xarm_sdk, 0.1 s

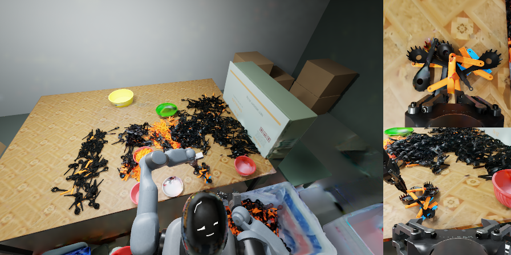R 409 -200 171, 78 14 -60, 15 -99 -2, 103. L 587 -8 67, 11 -28 -96, -94 -35 -1, 13. Camera -109 45 1310, 70 2 -71, 7 -100 3
right.set_servo_cartesian([408.7, -200.3, 171.2, -177.7, -52.7, 6.9])
right.set_gripper_position(850)
left.set_servo_cartesian([587.2, -7.7, 66.9, -179.5, -17.2, -69.9])
left.set_gripper_position(110)

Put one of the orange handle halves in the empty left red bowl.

left.set_servo_cartesian([581.3, -1.8, 87.8, -180.0, -17.3, -69.9])
left.set_gripper_position(0)
